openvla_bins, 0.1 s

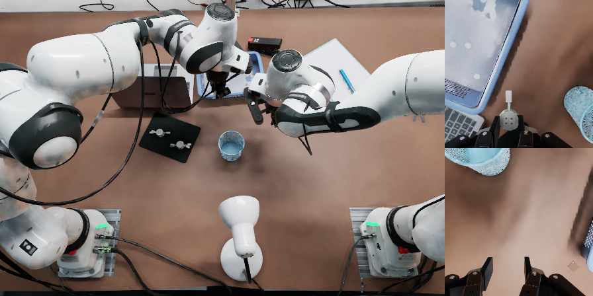R 179 -112 1000, 5 28 96, -32 -90 28, 44. L -21 -197 980, -5 36 93, 50 82 -29, 27. Camera 1028, -2 -32 -95

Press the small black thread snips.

136 122 132 127 126 123 126 128 128 128 128 128 128 1
